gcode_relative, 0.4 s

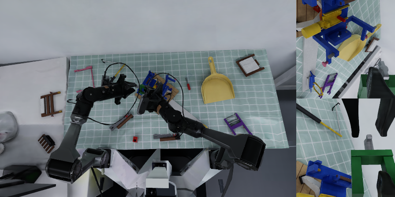R 290 46 283, 74 50 -45, 64 -31 70, 10. L 302 113 277, 39 -67 -63, 64 -30 71, 22. Camera 0 -11 1062, 30 6 -95, 1 -100 -6

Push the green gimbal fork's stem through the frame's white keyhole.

T1 G91 G1 X0.0 Y0.0 Z0.0 A0.0 B0.0 C0.0 S0.0
T2 G91 G1 X-16.5 Y23.3 Z14.7 A2.3 B-2.9 C-0.8 S22.5
